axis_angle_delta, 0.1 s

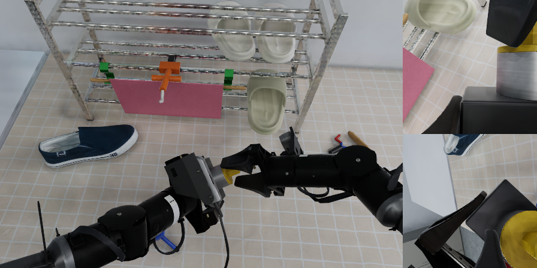R 309 -31 220, 18 85 -50, -12 -48 -87, 59. L 294 22 198, 68 -48 -55, -73 -47 -49, 91. Camera 10 11 764, 58 5 -81, 8 -100 0

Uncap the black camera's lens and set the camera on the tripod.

right rotation: 0.18 0.85 -0.49 0.1; gripper: 1.6
left position: 0.0 0.0 0.0; gripper: 5.0
